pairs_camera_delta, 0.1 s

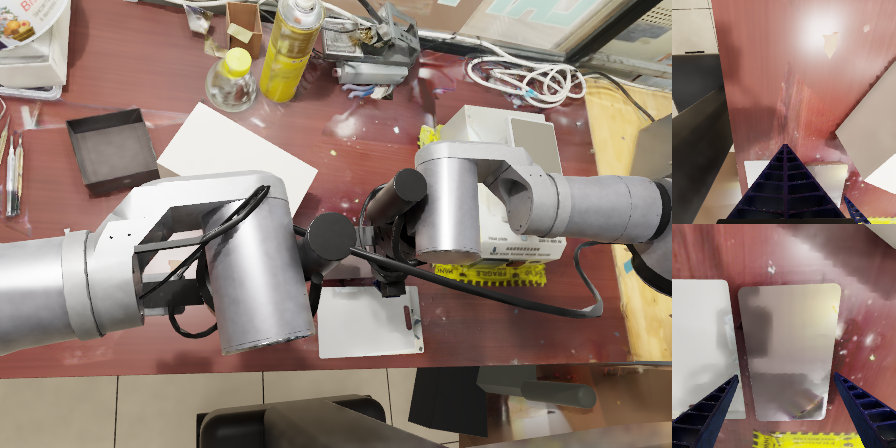R 58 46 745, -27 26 93, -9 -96 25, 98. L -118 97 588, -26 26 93, -7 -97 25, 0. Camera 717, 27 -27 -93

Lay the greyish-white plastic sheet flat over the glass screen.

R: position x=+26 y=+17 z=-18 rotation rx=-0.1 ry=-0.4 rz=+0.7 grip=-33 | L: position x=+30 y=+19 z=+36 rotation rx=-0.3 ry=+0.7 rz=+0.0
